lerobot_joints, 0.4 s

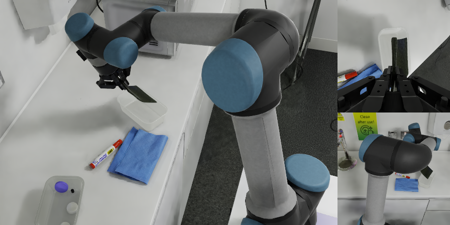R joints -201 -70 91 -107 -113 14, 573 -173 188, -20 -34 -92, -51 -77 39, 6. Camera 128 665 1041, 23 -65 -72, -94 -33 0
{"j1.pos": -200.5, "j2.pos": -69.6, "j3.pos": 90.7, "j4.pos": -107.2, "j5.pos": -112.7, "j6.pos": 13.5, "grip.pos": 7}

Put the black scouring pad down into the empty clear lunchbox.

{"j1.pos": -200.9, "j2.pos": -68.5, "j3.pos": 93.1, "j4.pos": -111.1, "j5.pos": -112.8, "j6.pos": 12.3, "grip.pos": 0}
